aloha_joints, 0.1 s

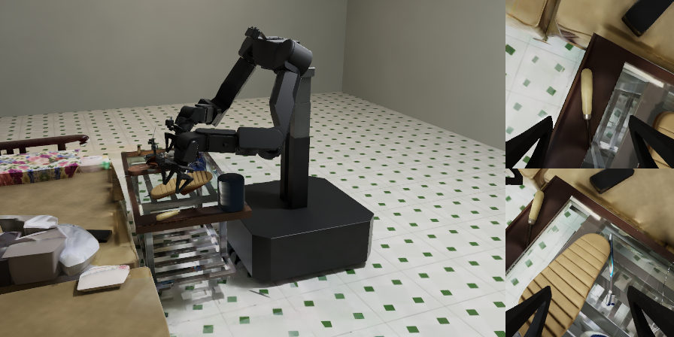R joints -36 3 58 -86 -27 -25 68, 582 89 174, 48 33 -81, 56 -83 0, 79. L joints 30 -26 -22 74 38 35 -69, 648 332 123, 40 3 -92, 37 -92 13, 79. Torso joints 189. Base. Camera 944 1981 794, -33 -88 -34, -94 35 0
[0.521, -0.456, -0.392, 1.300, 0.669, 0.604, -1.201, 0.79, -0.632, 0.048, 1.014, -1.495, -0.465, -0.430, 1.192, 0.79, 0.189, 0.000, 0.000, 0.000]

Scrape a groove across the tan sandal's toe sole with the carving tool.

done
